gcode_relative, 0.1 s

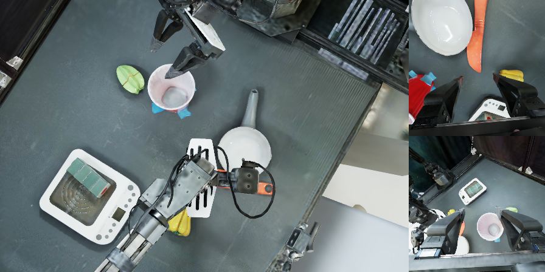R 92 -145 253, 31 83 -45, 80 -49 -35, 63. L -65 -2 75, -1 -7 -100, -47 88 -6, 62. Camera -118 66 1156, 8 -14 -99, -86 -50 0

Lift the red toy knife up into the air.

T2 G91 G1 X-0.1 Y-0.9 Z-3.3 A0.4 B0.1 C-0.5 S62.1
